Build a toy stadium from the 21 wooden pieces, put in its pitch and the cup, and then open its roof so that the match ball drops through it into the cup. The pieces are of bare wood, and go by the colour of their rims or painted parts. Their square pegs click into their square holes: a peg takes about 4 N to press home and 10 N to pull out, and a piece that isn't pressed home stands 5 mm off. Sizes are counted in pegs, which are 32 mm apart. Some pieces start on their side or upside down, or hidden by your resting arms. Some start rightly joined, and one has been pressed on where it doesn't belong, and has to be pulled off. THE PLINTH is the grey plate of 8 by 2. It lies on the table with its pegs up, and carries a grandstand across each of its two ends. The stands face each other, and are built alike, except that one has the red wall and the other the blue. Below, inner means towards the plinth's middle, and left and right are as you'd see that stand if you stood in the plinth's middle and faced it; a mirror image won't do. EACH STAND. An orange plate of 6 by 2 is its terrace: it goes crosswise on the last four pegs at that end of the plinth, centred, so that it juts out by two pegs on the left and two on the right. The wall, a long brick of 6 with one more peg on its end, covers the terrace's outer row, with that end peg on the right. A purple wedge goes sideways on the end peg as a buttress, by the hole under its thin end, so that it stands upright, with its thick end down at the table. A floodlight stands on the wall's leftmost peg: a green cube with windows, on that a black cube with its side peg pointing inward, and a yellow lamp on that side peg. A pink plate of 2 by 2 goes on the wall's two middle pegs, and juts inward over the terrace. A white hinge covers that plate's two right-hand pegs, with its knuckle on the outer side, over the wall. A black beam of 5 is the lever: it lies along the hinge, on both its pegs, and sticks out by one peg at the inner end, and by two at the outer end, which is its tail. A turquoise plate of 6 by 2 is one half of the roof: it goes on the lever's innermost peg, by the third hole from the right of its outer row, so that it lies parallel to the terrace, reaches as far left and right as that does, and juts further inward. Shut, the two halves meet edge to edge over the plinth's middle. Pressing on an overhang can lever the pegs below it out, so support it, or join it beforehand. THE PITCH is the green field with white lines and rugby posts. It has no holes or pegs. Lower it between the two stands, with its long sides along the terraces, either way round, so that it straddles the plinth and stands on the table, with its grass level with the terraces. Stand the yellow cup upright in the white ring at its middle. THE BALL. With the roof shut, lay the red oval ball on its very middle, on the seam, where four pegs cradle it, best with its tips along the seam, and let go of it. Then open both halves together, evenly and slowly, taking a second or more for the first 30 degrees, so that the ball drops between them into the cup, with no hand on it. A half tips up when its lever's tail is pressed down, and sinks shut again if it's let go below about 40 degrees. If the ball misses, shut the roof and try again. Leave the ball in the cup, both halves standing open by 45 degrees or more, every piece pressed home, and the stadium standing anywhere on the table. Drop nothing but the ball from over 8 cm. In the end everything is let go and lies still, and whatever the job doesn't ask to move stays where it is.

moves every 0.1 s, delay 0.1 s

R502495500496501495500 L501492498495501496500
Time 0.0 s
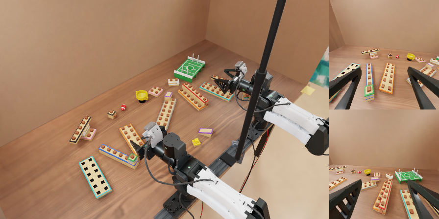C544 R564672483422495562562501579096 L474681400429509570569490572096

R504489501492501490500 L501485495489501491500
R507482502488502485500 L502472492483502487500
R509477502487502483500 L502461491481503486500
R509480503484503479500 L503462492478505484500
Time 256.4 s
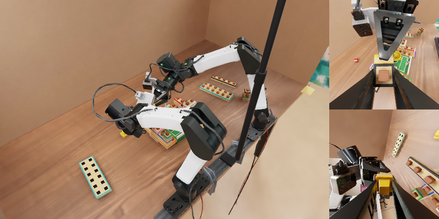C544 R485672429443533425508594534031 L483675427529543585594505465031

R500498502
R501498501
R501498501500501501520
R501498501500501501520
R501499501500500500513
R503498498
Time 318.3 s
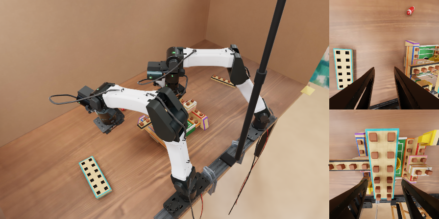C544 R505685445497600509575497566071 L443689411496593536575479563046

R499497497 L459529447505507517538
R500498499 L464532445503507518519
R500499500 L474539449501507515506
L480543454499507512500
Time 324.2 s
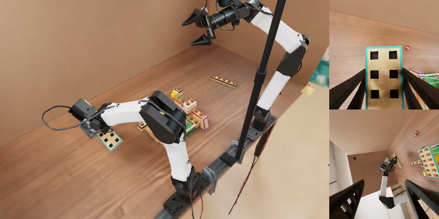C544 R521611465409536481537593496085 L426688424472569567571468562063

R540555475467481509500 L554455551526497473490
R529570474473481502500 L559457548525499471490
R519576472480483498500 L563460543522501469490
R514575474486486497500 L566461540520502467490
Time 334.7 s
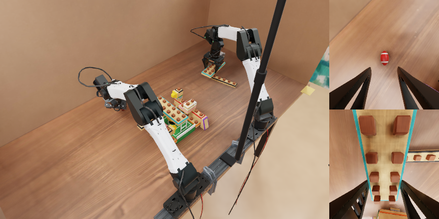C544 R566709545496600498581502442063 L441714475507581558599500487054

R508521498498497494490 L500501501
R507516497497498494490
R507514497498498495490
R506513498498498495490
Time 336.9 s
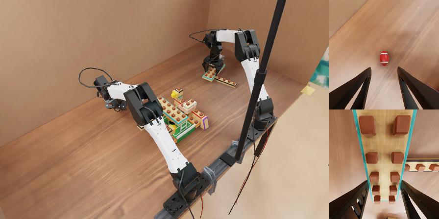C544 R568717546502600498584498445063 L441715475507582557599500486054

R500502499
R501502499
R501502498
R501502498
R501502498
R501502498
R501502498
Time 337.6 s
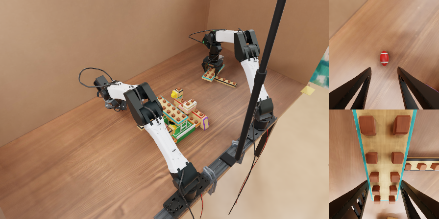C544 R567717546502600498584497445063 L441715475507582557599500486054

hold
hold
R500498501
R500497501
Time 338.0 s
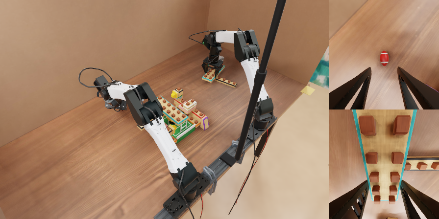C544 R567718545502600497583497445063 L441715475507582557599500486054

R500497501
R500498501
R502499502
R504500502499501500490
R503500501
hold
R500500502
R500499502
R501499502
R501500502
R501502501
R501502501
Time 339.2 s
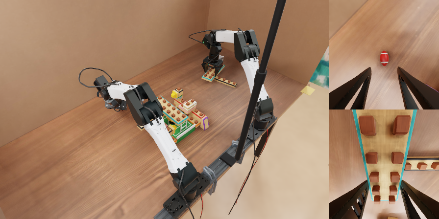C544 R567717546502600498583497445063 L441715475507582557599500486054

R501502500
hold
hold
hold
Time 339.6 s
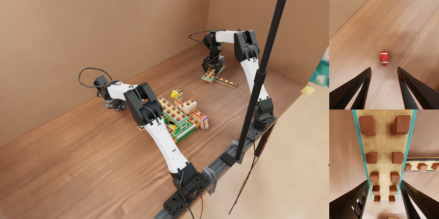C544 R567718546502600497583497444063 L441715475507582557599500486054

R500500501
R500500502
R500501502
hold
R501503499
R501504499
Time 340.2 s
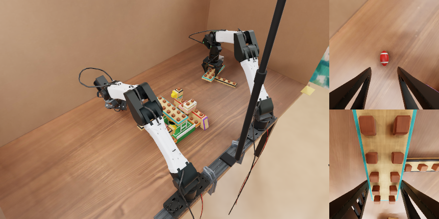C544 R567718546502600497583497444063 L441715475507582557599500486054

R501504498
R501504497499500499490
R501504497
R501504497
R501504498
R501504498
R501504497
R501504497
R501503498
R500502499
R500502499
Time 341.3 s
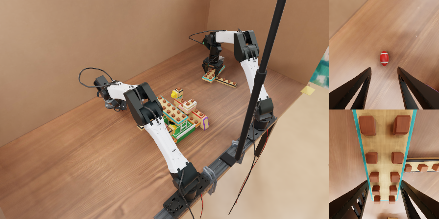C544 R568718546502600496583496444063 L441715475508582557599500486054

hold
hold
hold
hold
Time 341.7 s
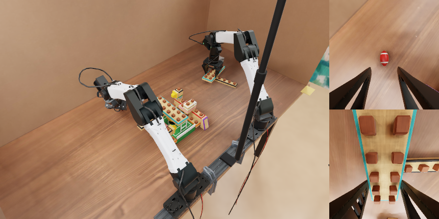C544 R568719546502600496583496444063 L441715475508582557599500486054

R500502500501498499490
R499504499502497499490
R500512495500497499490
R502519491497497499490
R502521487496498498490
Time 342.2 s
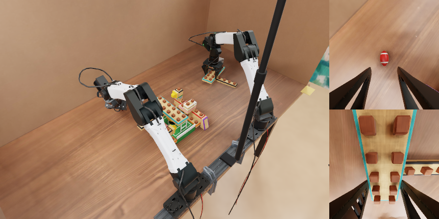C544 R568721546503600497583496444063 L441715475508582557599500486054

R502528484494498497490
R502527484495498497490
R502527484496498498490
R504526484490499501490
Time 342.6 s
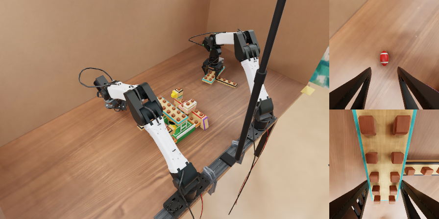C544 R568721546503600500583497445063 L441715475508582557599500486054

R505525484484499505490
R501526485485498501490
R500526485487498498490
R499520489493498497490
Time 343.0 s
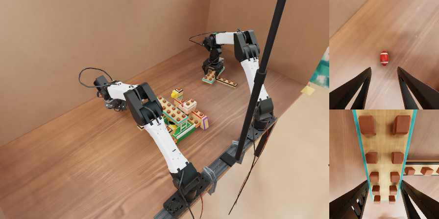C544 R568721546502600498583497445063 L441715475508582557599500486054

R500513493498499499490
R501505496500499499490
R501497497500499499490
R501497497
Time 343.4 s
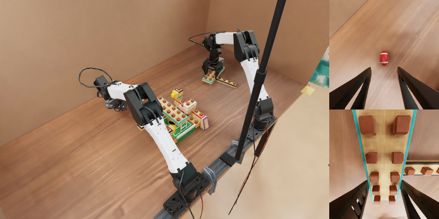C544 R568721546503600498583496445063 L441715475508582557599500486054

R501497498
R501498499
R501497499
R501497499
R500497499
R500498499
R501498499
R501497499
R500498499
R500498499
R500498500
R499498500
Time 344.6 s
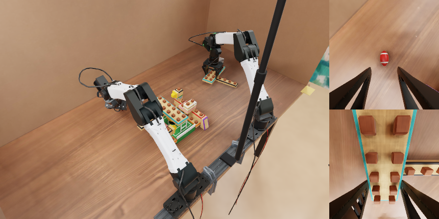C544 R569721545504600497584495445063 L441715475508582557599500486054

R498498500
R498498500
R498498500501500501522 L501507505
R498498500501500501522 L501514510
R498498501501500501514 L502520514500499499500
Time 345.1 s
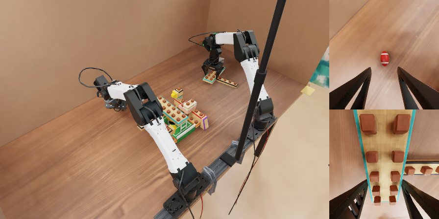C544 R569721545505600497584495446076 L441715476507581558599501486054

R498496502 L505530515
R498478503502500502500 L507533512497498497500
R497459505504500502500 L505530509497498497500
R503445509506492504500 L503522506498498498500
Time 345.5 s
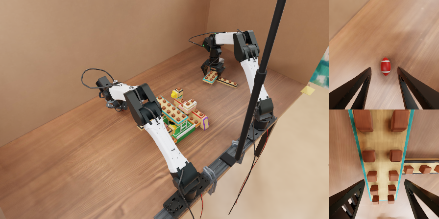C544 R569720544505600495584493446083 L442720481507580559599502486054

R508438515509483508500 L500517504498498499500
R516454509508471508500 L500514502498498499500
R522473503506463508500 L501513501497498498500
R525489497505457506477 L502514500497498498500
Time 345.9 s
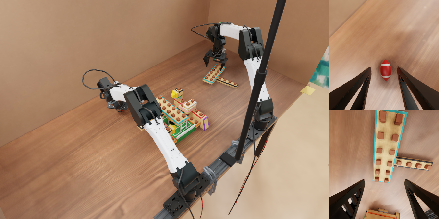C544 R570706545501600501591499458083 L442722482507580560599502486054

R522496495505454506477 L502514499497498498500
R519496494507452505488 L503515498497498498500
R518494495509451506500 L503515498497498498500
R517495495510451505500 L503513498497499498500
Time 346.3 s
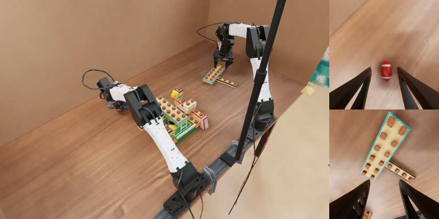C544 R580704543495600506600505504061 L442722483507580560599502486054

R517498494511451504500 L502510498497499499500
R516503493512452503500 L500505498
R515505491512452502500
R513509492511455501500
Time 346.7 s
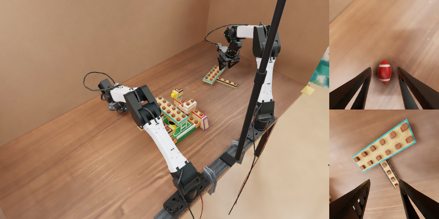C544 R587704542488598513587504549061 L442725482507581558599500487054

R510512492511458501500
R501521497508468502500
R493528500504477502500
R492521502501486502500 L500498500
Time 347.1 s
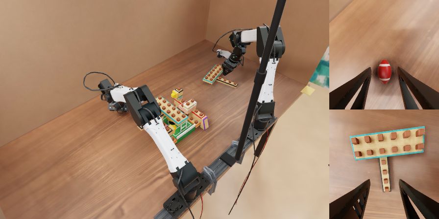C544 R590709541482597518562496578061 L442726482507582557599500488054

R495516499498493502500 L500498501
R497514497497496503500 L500498501
R497513498497498503500 L500498501
R497513498497499503500 L499498501
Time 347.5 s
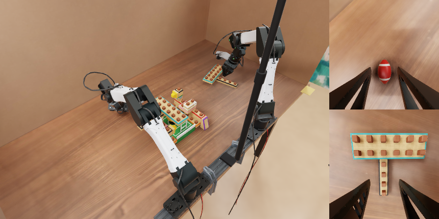C544 R590711541481596519555494583061 L442726482507582557599500488054

R498512499497500503500 L499498501
R499511498497500502500
R499507498
R499503500
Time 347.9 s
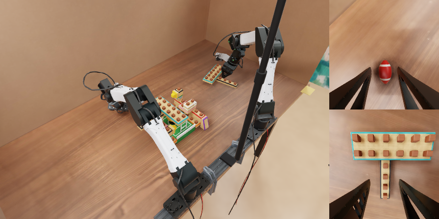C544 R589713541479596517554497584061 L442725482507581558599500488054

hold
hold
hold
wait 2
R501508502 L500501499500500500466
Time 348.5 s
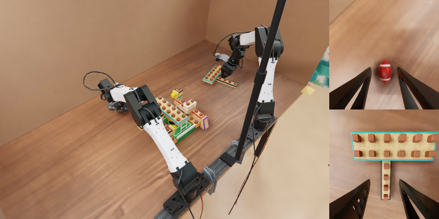C544 R588714541479596517554498584061 L442725482507581558599500488054

R501517504500501500500 L500501499500500500466
R499524502 L501501499500500500485
R499527500
R498522500 L500491500
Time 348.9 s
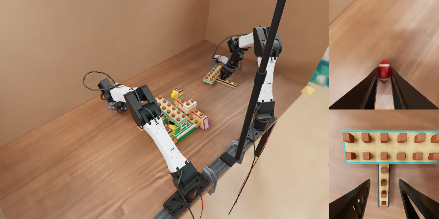C544 R588719543478596518554497584061 L442725482507581558599500488025

R498518500 L500482500
R498512499 L499478501501500501506
R499508499 L497474503502500502500
R499504499 L497477503503500502500
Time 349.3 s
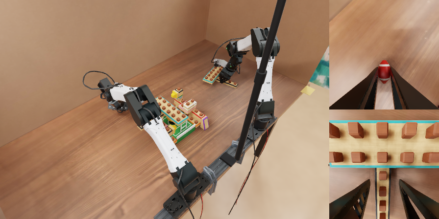C544 R588725543478596517554497584061 L443724481509583556599498488025

R499502499 L496478504503500503500
R499501499 L497480504503500503500
L496479504503500503500
L496479504503500503500
L496479505504500503500
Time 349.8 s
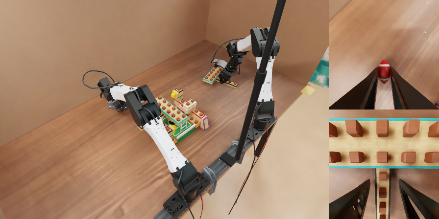C544 R588725543478596517555497584061 L443723481509583555599498488025

L497482504503500502500
L498484503503500502500
L498485503503500502500
L499491501
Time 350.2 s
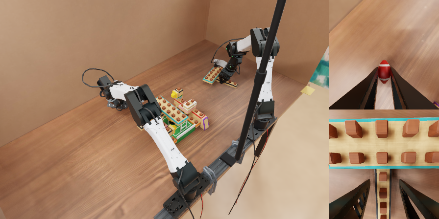C544 R588726543478596517556498583061 L442720482508582557599500488025

L500497500
L501504500
L501506499
L501506499
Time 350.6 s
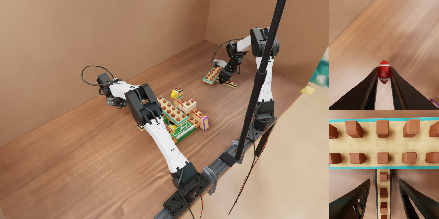C544 R588726543478596517556498583061 L442717483506581558599501488025

L502506498
L502506498
L502507498
L502506498
L502505498
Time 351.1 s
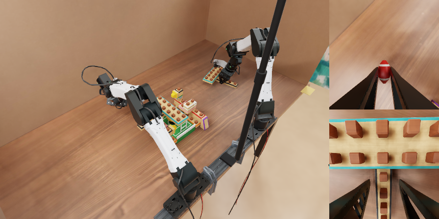C544 R588726543479596517556498583061 L441717483506581559599502488025

L502505498
L501504499
hold
hold
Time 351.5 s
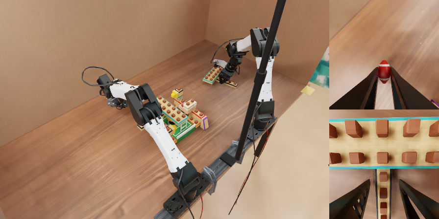C544 R588726543479596517556498583061 L442718482507581558599501488025

hold
R500500500500500500460
R500500500500500500460
R500500500500500500480
R500500500500500500489
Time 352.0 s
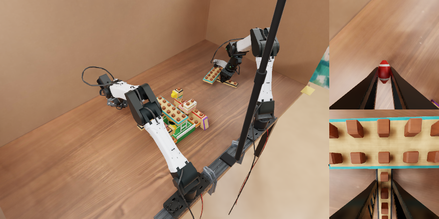C544 R588726543479596517556498583031 L442718482507581558599501488025

R500500500500500500489
R500500500500500500489
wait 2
R499475506503500500490
R498451513507500501490
R487433511508496502490
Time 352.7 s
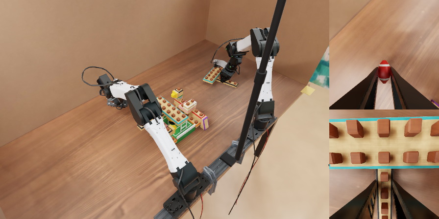C544 R588725542479597515556499583031 L442718482507581558599501488025

R474418513511492503490
R456414506513486504490
R446420496512481504490
R443430482510478504490
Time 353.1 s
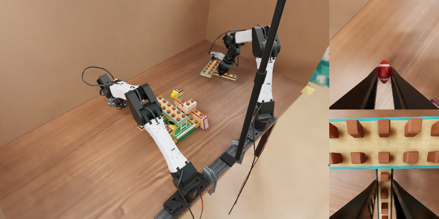C544 R580709540479597513548499588031 L442718482507581558599501487025

R443436476509476504490
R445439470508475505490
R445440467509475506490
R447442462508474507490
